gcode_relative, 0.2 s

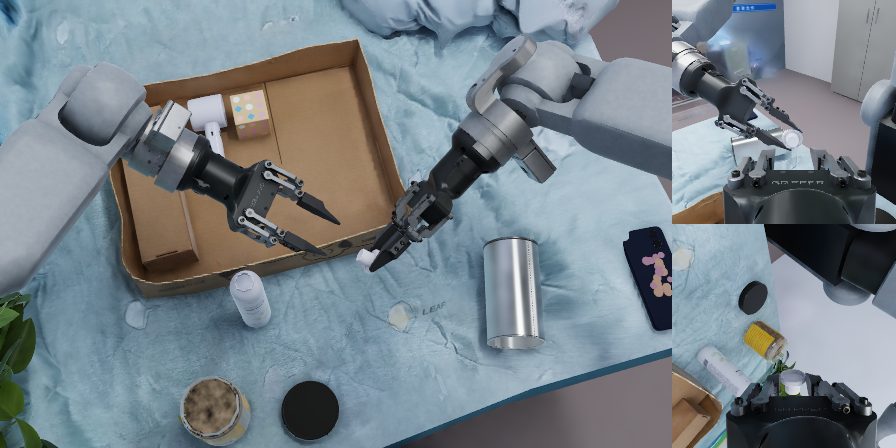R 362 -79 224, -41 82 -40, -64 5 77, 31. L 400 -27 254, -56 -72 -41, -79 62 -2, 43. Camera 93 53 1023, 38 -11 -92, -29 -96 0

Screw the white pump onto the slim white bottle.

T1 G91 G1 X-1.2 Y-0.8 Z-1.1 A-0.1 B0.2 C0.0 S15.1
T2 G91 G1 X-0.1 Y0.0 Z0.0 A0.0 B0.0 C0.0 S42.5
